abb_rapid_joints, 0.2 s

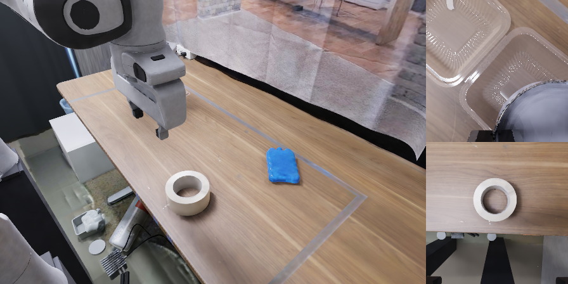R joints 1 -38 1 -160 0 119 45, 319 -243 292, -4 -1 -100, 1 -100 1, 78. L joints 4 25 -5 -119 4 144 1, 589 238 118, 0 0 -100, 65 -76 0, 4. Camera 138 -653 586, 50 60 -62, 77 -64 0
T_ROB_R: MoveAbsJ [0.6,-38.2,1.0,-160.0,0.4,119.4,45.3], vmax, fine, tool0;
T_ROB_R: g_MoveTo 78.0;
T_ROB_L: MoveAbsJ [3.7,25.3,-4.8,-118.8,3.5,143.7,0.9], vmax, fine, tool0;
T_ROB_L: g_MoveTo 3.6;

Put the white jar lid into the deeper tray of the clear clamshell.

T_ROB_L: MoveAbsJ [3.6,31.3,-4.0,-115.6,3.9,146.5,0.9], vmax, fine, tool0;
T_ROB_L: g_MoveTo 0.0;
